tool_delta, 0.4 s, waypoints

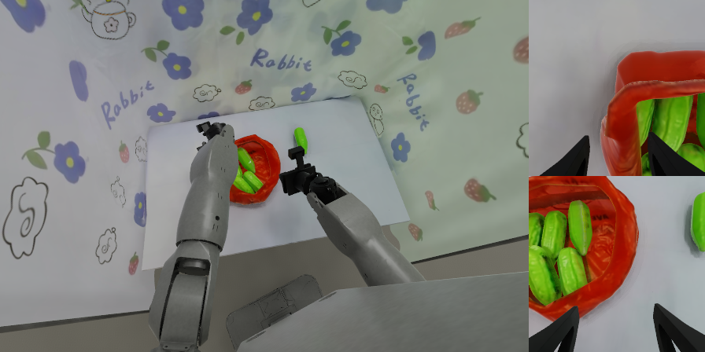R 83 785 372, -35 72 60, 91 11 39, 59. L -179 810 443, -27 94 20, 85 13 51, 44. Base. Head -26 65. Camera 954, 0 91 42, 100 0 0

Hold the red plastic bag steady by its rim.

R498496500500500500501 L488508532506496496493 B500500500
